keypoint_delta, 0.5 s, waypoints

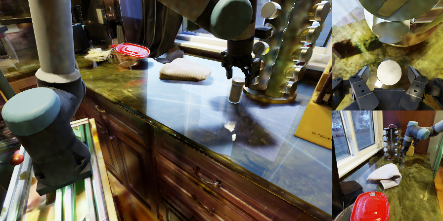R 244 268 565, 19 97 12, 52 0 -86, 70. Camera 355, -3 57 82, 100 5 0

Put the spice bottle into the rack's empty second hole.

R502509498498501504502501496
